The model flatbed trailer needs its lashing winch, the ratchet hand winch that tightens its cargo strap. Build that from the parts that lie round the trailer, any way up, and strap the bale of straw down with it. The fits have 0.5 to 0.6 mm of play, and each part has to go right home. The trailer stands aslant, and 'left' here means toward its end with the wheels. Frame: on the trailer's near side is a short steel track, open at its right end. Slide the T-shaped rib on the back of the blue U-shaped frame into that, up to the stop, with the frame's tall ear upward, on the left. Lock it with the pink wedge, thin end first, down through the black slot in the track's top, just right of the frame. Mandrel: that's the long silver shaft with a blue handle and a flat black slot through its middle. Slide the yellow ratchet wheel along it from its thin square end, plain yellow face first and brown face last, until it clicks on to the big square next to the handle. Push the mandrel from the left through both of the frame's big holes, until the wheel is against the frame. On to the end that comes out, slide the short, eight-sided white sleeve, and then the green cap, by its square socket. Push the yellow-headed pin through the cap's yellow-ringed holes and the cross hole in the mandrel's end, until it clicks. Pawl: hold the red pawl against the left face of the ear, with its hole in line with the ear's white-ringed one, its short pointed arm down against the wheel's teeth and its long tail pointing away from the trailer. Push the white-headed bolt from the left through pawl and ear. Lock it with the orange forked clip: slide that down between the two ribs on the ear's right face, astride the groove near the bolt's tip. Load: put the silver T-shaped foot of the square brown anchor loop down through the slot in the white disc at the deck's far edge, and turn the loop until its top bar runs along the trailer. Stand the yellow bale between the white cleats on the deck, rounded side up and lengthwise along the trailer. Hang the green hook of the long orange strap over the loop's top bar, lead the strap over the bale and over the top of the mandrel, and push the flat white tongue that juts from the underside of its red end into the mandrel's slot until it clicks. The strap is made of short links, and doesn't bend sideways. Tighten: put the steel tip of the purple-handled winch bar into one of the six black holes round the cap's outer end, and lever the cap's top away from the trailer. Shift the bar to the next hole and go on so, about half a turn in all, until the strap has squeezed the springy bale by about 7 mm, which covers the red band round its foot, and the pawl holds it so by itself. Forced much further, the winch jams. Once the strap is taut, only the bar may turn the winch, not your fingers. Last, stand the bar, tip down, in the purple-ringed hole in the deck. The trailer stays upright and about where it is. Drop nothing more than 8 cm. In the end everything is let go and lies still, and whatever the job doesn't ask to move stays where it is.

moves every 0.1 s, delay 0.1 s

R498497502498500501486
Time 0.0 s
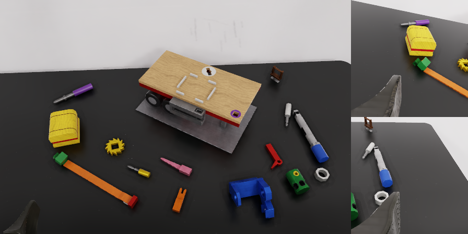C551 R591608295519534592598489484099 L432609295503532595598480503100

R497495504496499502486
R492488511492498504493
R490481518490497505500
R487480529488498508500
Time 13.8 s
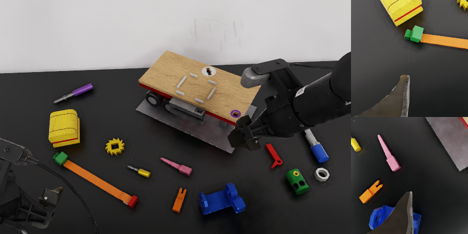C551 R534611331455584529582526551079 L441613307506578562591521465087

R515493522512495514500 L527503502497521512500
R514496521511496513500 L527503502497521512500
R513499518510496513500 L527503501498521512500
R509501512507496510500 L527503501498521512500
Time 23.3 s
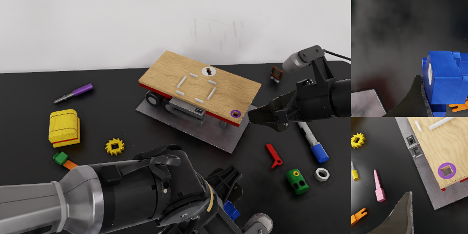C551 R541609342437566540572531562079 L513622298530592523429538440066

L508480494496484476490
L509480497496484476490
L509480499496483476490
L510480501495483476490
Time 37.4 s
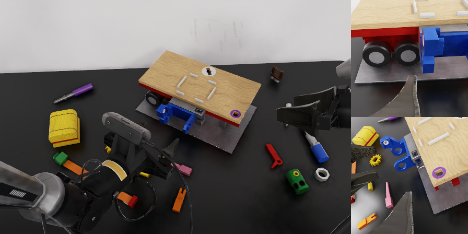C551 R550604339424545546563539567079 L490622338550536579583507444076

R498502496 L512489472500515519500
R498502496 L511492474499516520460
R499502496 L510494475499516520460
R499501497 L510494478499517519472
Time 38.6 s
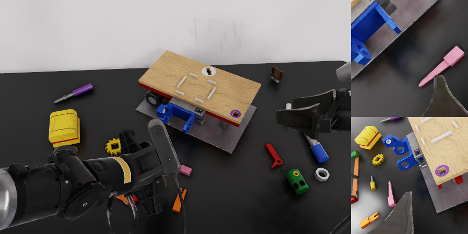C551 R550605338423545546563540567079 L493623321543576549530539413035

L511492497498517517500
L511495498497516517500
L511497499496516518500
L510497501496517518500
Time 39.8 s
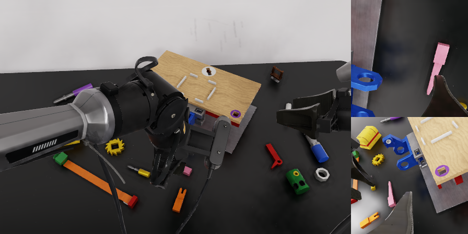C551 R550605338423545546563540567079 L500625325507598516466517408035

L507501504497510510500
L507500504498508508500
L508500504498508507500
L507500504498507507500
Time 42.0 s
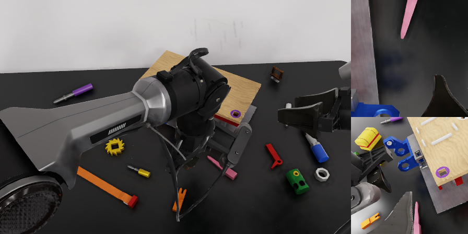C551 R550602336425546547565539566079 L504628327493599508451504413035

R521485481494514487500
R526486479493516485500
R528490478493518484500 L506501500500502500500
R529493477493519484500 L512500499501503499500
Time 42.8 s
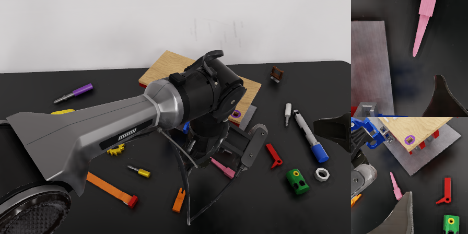C551 R564595321458570558590524536079 L513626326498599513445509417035

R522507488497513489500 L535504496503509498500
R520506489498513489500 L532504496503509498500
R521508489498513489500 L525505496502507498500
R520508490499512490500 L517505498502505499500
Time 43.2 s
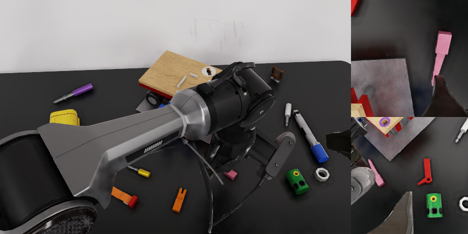C551 R569598316472577558596516525079 L524626324502599516437514423035

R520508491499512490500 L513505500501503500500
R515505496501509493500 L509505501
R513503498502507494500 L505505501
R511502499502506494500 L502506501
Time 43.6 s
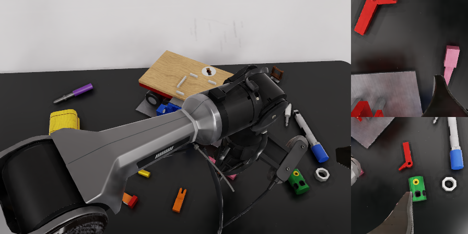C551 R573601312484581557598509515079 L527625324504598518436516425035

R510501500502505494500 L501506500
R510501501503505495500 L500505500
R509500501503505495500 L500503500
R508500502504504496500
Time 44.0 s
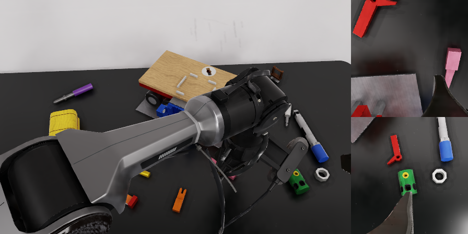C551 R575604309490582556599505510079 L527627324503598517435515425035

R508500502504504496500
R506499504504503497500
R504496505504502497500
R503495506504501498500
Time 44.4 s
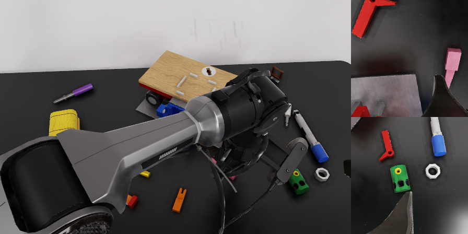C551 R577605308494583556600502507079 L527627324503598517435515425035

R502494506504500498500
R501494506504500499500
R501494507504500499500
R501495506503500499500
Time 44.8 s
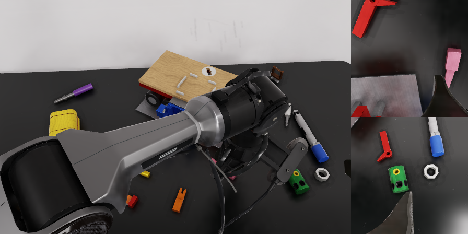C551 R577605309495582557600501507079 L527627324503598517435515425035

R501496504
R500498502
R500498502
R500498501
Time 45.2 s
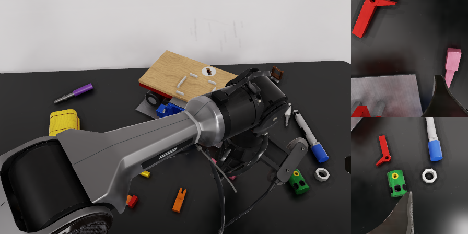C551 R577604310496581558600500507079 L527627324503598517435515425035

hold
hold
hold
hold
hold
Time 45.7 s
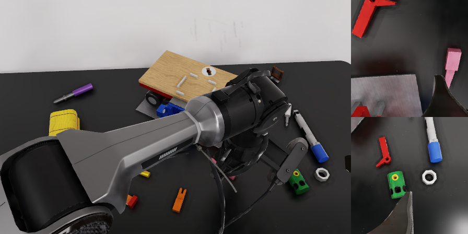C551 R577604310496581559600500507079 L527627324503598517435515425035

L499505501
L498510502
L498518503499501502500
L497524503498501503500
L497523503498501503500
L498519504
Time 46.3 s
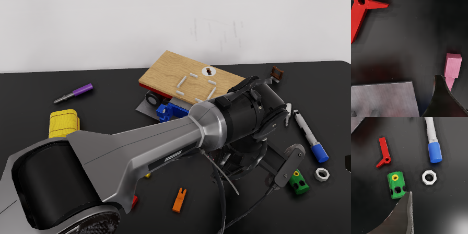C551 R577604310496581559600500507079 L527633324500599515434511426035

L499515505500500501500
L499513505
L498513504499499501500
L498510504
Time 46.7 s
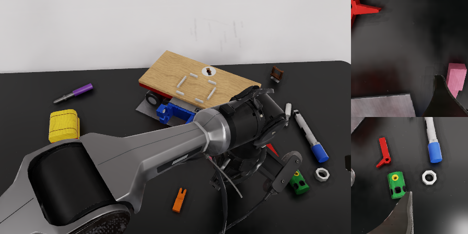C551 R577604310496581559600500507079 L527637324498599515433510426035

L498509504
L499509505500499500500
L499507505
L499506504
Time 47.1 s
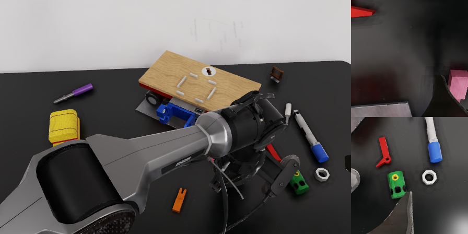C551 R577604310496581559600500507079 L527640324497599514433508426035

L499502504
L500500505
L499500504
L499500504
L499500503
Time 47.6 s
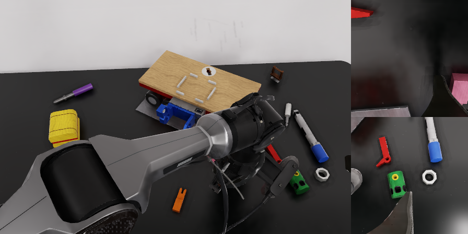C551 R577604310496581559600500507079 L527641325497599514433509426035

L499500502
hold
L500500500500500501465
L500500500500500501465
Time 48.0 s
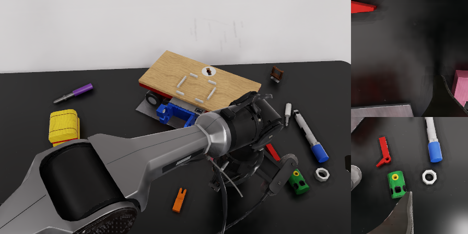C551 R577604310496581559600500507079 L527641325498599514433509426020

L500500500499500501480
L500500500499500500487
L500500499499500500487
L499500498499500500488
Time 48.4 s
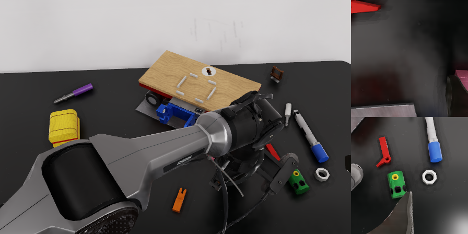C551 R577604310496581559600500507079 L527641326498599515433510426014

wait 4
R502494502502500500500 L499496498
R504488503503500501500 L499492498
R505475509505498501500 L497483495
R503466514506495502500 L495474492500501500490
R496461523507489503500 L491464488501500497490
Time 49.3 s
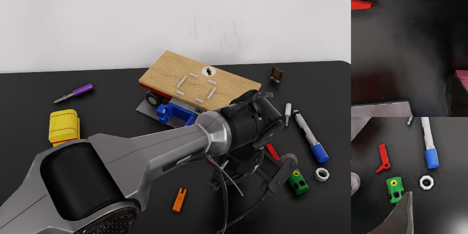C551 R579597312494578562600501508079 L525638325496599514433508426013

R490462529506483503500 L487461485502498495490
R482472533503479504500 L486462485503495490490
R478482535501478505500 L489464488504492486490
R482492525500484504500 L496475493503493488490
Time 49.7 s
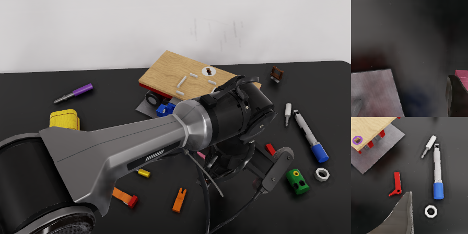C551 R575585323478573564596504528079 L520626320502599515436513424013

R480499525499484505500 L500477495503491485490
R477503527498482505500 L501478495504490483490
R479503523498485505500 L502482496504491485490
R476506523498484505500 L503481497504490484490
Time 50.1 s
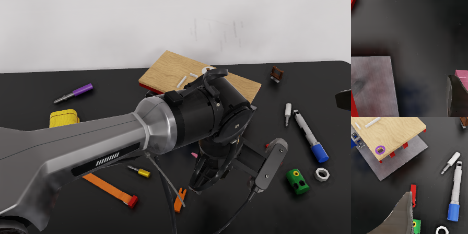C551 R569585332464573558590510543079 L518620318514597519445523419013

R472509525498483506500 L502480497503489483490
R475510522498485505500 L502483497503490484490
R473513521497485506500 L502483498503490484490
R470516521497484506500 L502483498503490483490
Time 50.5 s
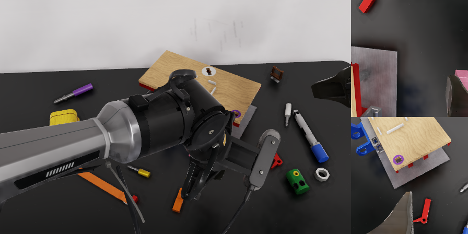C551 R562588339452572550581515556079 L517616316525594523457532415013

R471516519497485506500 L502484499502490484490
R469519517497485507500 L503483500502490484490
R468522516497485507500 L503483501502489483490
R467523516497485507500 L503484501502489483490
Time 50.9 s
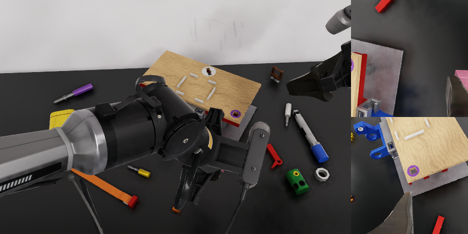C551 R553594346440570539570522568079 L516613315536590527471538412013

R466525514496486507500 L502484502502488482490
R465526511496486507500 L502483503502487481490
R472521507497489505500 L502484504502489484490
R478516504498491504500 L503483506502488482490
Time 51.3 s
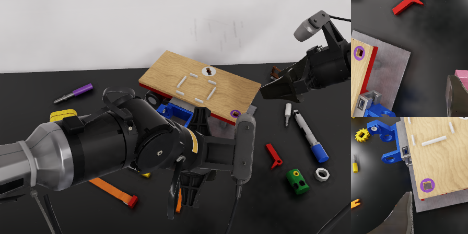C551 R542603351432568527558529576079 L515610315546583532488542410013

R482513503498493504500 L502482507502487480490
R488508501499495503500 L502481509502485478490
R492504499499497502500 L502481512502484477490
R495501498 L502481515502483476490
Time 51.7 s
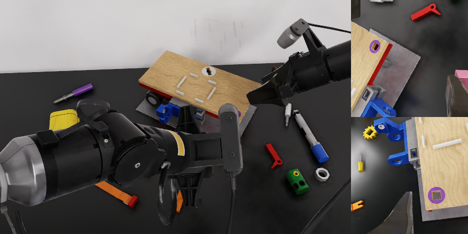C551 R539606352429567523554530579079 L515607316555573540508543410013

R496500498 L501480517502483476490
R497501498 L500480520502483476490
R497501498 L500480522502483477490
R497501499 L499481525502483477490
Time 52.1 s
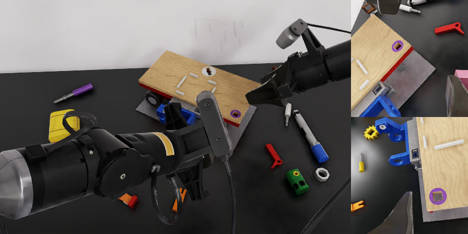C551 R538606352429566522553531579080 L515604321561561551533538414013

R498501499 L499482526501483477490
L499484528502484477490
L499487529502485478490
L498490531503485479490
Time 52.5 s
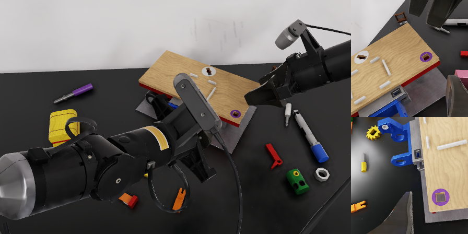C551 R538606351428566522553531579080 L514600329563546562556528422013

L497490533503484479490
L495492532503485480490
L494493531503485481490
L495493527503488483490
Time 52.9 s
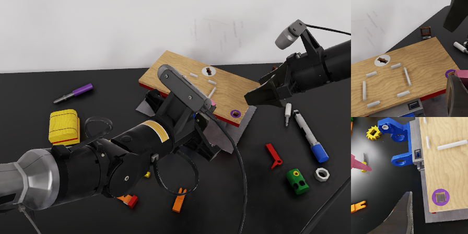C551 R538606351428566522553531579080 L513599339560534573572517433013

L496493525503489485490
L497492523503491487490
L497492521504492488490
L497493520504492488490
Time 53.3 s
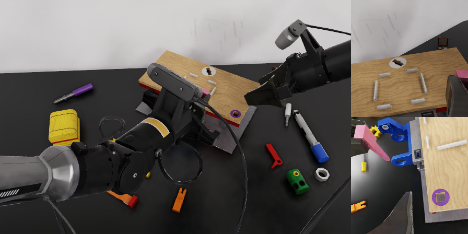C551 R538606351428566522553531579080 L512600345555527579580509441013

L498494520504492489490
L498495519504493490490
L499496518504494491490
L499495513504496492490
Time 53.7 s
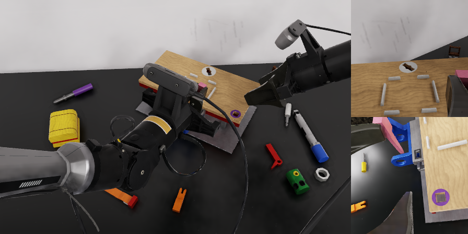C551 R538606351428566522553531579079 L511602351551522583585503447013

L500496510504497494490
L500497508503497495490
L501496506503498496490
L501497504503499496490
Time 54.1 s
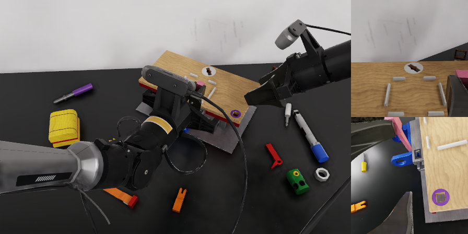C551 R538606351428566522553531579079 L510604352550520584586501449013

L501498503503499496490
L501498503503499497490
L501498502503499497490
L501496502503500498490
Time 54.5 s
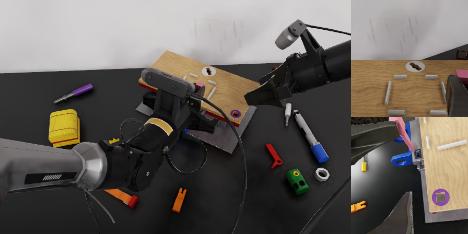C551 R538606351428566522553531579079 L510605353549519585586500450013

L501495502503500498490
L501495501502500498490
L502495501502500498490
L502495501503500498490
L502495501
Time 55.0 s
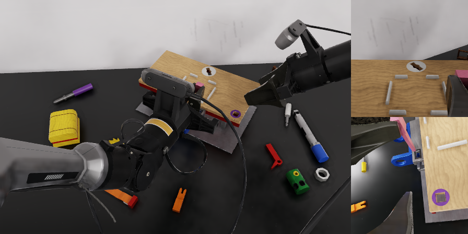C551 R538606351428566522553531579079 L510605353549518585587500450013

L501496500
L501497500
hold
hold
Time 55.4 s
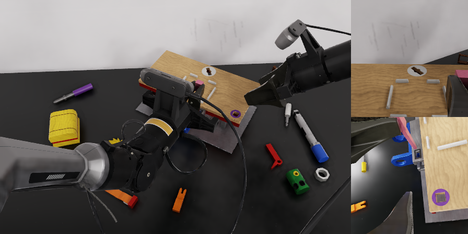C551 R538606351428566522553531579080 L510604354549516586587500450013

hold
L502502498
L504503497
L503505497
L504507497
L502506497
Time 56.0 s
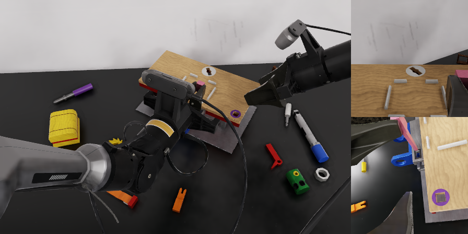C551 R538606351428566522553531579080 L511604353550515586587500450013

L501504498
L500503498
L500503498
L500503498
L500503498
L500503498
L500503499
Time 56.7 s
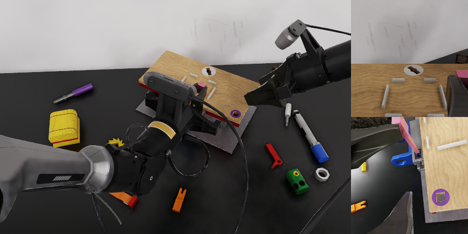C551 R538606351428566522553531579080 L511605353550515586587500450013

L499502499
hold
hold
hold
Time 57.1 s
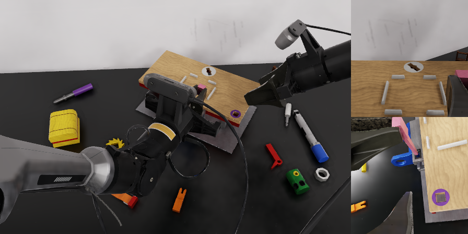C551 R538606351428566522553531579080 L511606353549516586587500450013

hold
L499499501
L498499502
L498499502
L498499502
L498500502
L499500502
hold
L500501501
L500501501
L500503501
L499504501
L499506501
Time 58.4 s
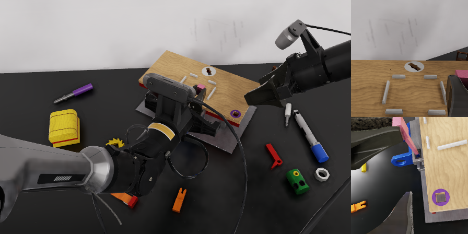C551 R538606351428566522553531579080 L511606353549516585587500450013

L499507501
L500509500
L500510500499500501490
L500500500500500500490
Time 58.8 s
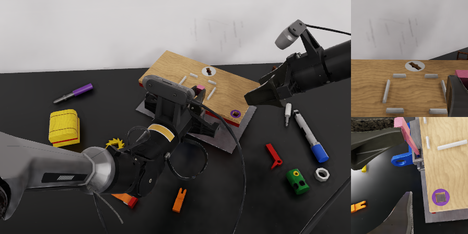C551 R538606351428566522553531579080 L511607353550515586587499450013

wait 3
L501499500
L501497499499498501490
L501496499499497501490
L500495500499496501490
L501494499
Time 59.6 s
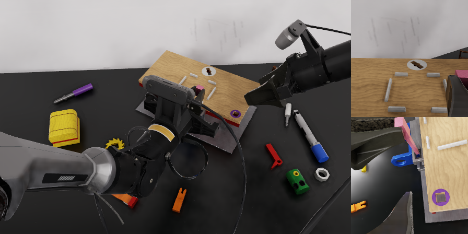C551 R538606351428566522553531579080 L510607354547516587588500452013

L501494499
L501494499
L501494499
L501494499
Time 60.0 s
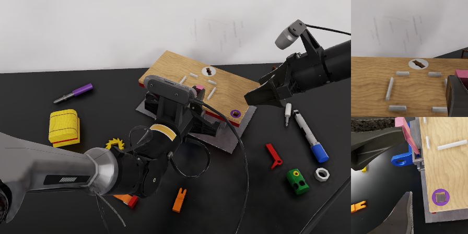C551 R538606351428566522553531579080 L510607354546517587588500453013

L501494499
L501496499
hold
hold
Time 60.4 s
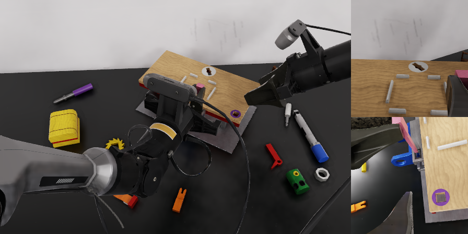C551 R538606351428566522553531579080 L511605353546516587588500453013

hold
L500501500
L500503500
L500504500
L501505500
L499507501
L498510502
L498512502
L498514502
